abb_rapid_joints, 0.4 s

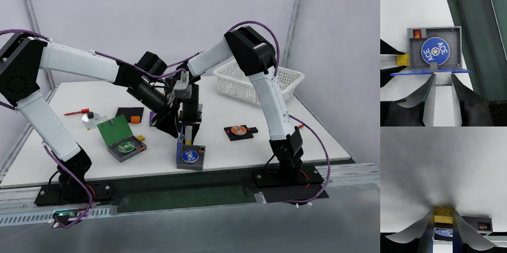R joints 45 120 83 -59 -8 58, 201 -32 12, -19 2 -98, -24 -97 2, 24. L joints -54 74 47 -26 36 38, 116 11 120, -20 -75 -64, -97 24 1, 22. Camera -575 52 607, 82 -9 -56, -11 -99 0
T_ROB_R: MoveAbsJ [45.1,119.6,82.8,-59.4,-7.9,58.3], vmax, fine, tool0;
T_ROB_R: g_MoveTo 23.8;
T_ROB_L: MoveAbsJ [-54.1,74.1,47.4,-25.6,35.8,37.6], vmax, fine, tool0;
T_ROB_L: g_MoveTo 22.1;

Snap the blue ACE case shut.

T_ROB_R: MoveAbsJ [45.1,119.1,82.5,-58.0,-8.1,58.6], vmax, fine, tool0;
T_ROB_R: g_MoveTo 0.4;
T_ROB_L: MoveAbsJ [-63.3,85.0,53.8,-18.6,27.2,30.9], vmax, fine, tool0;
T_ROB_L: g_MoveTo 15.9;
